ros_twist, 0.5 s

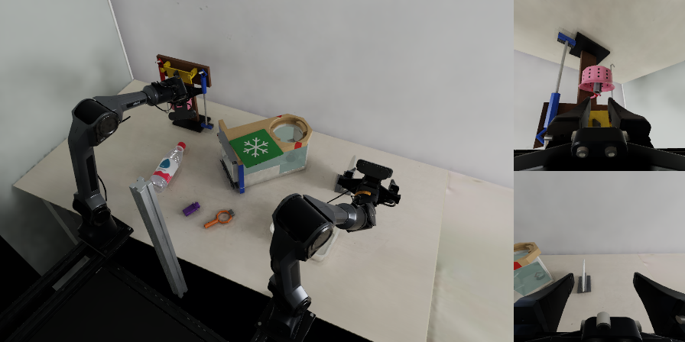R 396 -396 202, 94 -1 -34, -1 -100 0, 99. L 484 308 211, 60 46 -65, -59 81 3, 28. Camera -352 -370 993, 60 27 -75, 41 -91 0

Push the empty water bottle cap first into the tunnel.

right_twist: {linear: {x: 0.000, y: 0.000, z: 0.000}, angular: {x: 0.00, y: 0.00, z: 0.00}}
right_gripper: {position: 0.099}
left_twist: {linear: {x: -0.089, y: -0.017, z: -0.006}, angular: {x: -0.39, y: -0.14, z: 0.55}}
left_gripper: {position: 0.049}
